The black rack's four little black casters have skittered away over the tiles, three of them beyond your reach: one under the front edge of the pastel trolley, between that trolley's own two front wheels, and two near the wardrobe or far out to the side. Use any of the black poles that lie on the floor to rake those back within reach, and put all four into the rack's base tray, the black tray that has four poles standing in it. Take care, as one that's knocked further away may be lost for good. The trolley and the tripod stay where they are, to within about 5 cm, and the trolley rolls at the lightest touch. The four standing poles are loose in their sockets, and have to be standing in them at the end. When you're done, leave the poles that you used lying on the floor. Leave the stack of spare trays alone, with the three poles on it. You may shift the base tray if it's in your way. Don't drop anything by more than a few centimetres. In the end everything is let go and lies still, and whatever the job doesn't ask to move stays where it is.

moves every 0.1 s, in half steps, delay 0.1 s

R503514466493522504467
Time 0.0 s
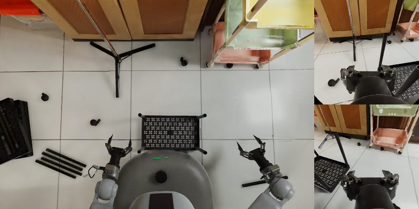C584 R608820237468558575593503537097e566764116 L443818241512557581599503483097e417742096

R507530430487546505467
R503542405484560508476e384462427
R501538404483564510493e419428404
R493542399481560511500
R490542401480558510500
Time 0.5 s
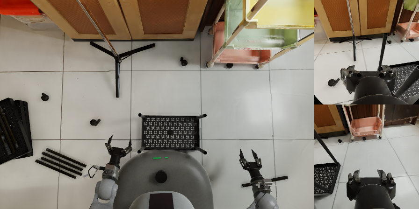C584 R612828218500566575599511491064e550755102 L443818241512557581599503483097e417742096

R490544401480560510500e506398417
R486544403481558511500e511414440
R487544408481556511500
R490540410482556509500
R493540406483560510500e507470484
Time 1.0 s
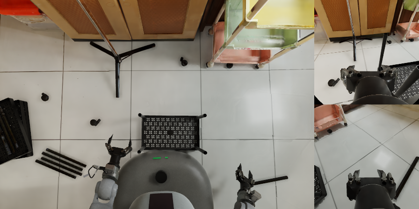C584 R614839191532579553576512437064e548735086 L443818241512557581599503483097e417742096

R493542404483560510500e513484490
R497542409482558509500
R497542409482560509500
R498534427486550508500e508518509
R499528440490538506500e514514508
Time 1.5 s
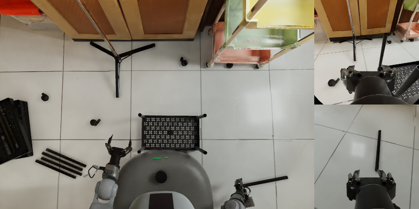C584 R614850167545588517530503405064e548734085 L443818241512557581599503483097e417742096

R503514470494518501500
R499506494
hold
hold
hold
R516530500500500500475
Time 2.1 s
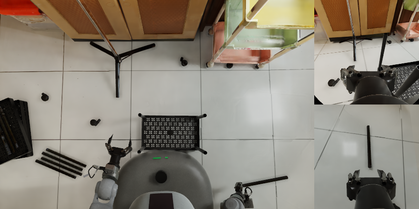C584 R614852161545589508518500402064e550736086 L443818241512557581599503483097e417742096

R531558498500500500475
R543570493500500500483e568524520
R545572489e582520521
R536558495
R523546500
